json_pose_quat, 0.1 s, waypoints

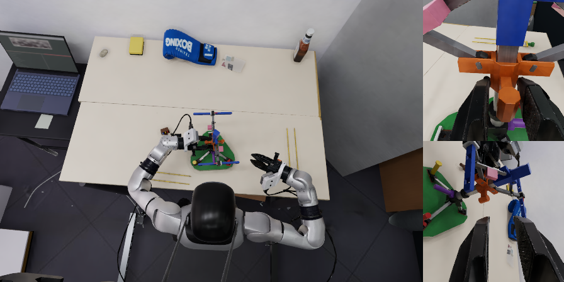R 223 -134 253, 44 85 -27, 51 1 86, 22. L 303 22 165, 15 -97 -21, -98 -17 5, 24. Camera -13 14 1079, 33 1 -94, 6 -100 1
{"right": {"position": [0.223, -0.134, 0.253], "rotation": [0.005, 0.361, 0.711, 0.604], "gripper": 0.022}, "left": {"position": [0.303, 0.022, 0.165], "rotation": [0.420, 0.602, -0.490, 0.469], "gripper": 0.024}}

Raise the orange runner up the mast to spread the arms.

{"right": {"position": [0.223, -0.133, 0.253], "rotation": [0.010, 0.360, 0.714, 0.600]}, "left": {"position": [0.296, 0.021, 0.167], "rotation": [0.288, 0.700, -0.341, 0.558], "gripper": 0.000}}
